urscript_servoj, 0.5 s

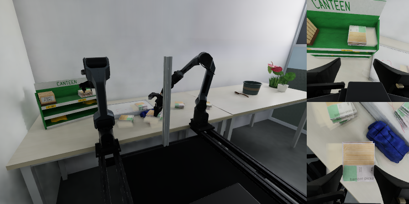R joints 58 85 -35 -5 26 12, 156 -64 78, 21 23 -95, 75 -66 0, 76. L joints 1 75 -48 28 24 -41, 357 344 228, 68 22 -70, 31 -95 0, 87. Camera -714 328 519, 86 -36 -36, -38 -93 1
servoj([1.0185, 1.4816, -0.6191, -0.0856, 0.4576, 0.2081]) # right
rq_move(61) # right
servoj([0.0111, 1.3133, -0.8376, 0.4814, 0.4140, -0.7175]) # left
rq_move(33) # left

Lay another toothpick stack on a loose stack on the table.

servoj([1.0145, 1.4970, -0.6168, -0.0945, 0.4323, 0.2123]) # right
rq_move(21) # right
rq_move(31) # left
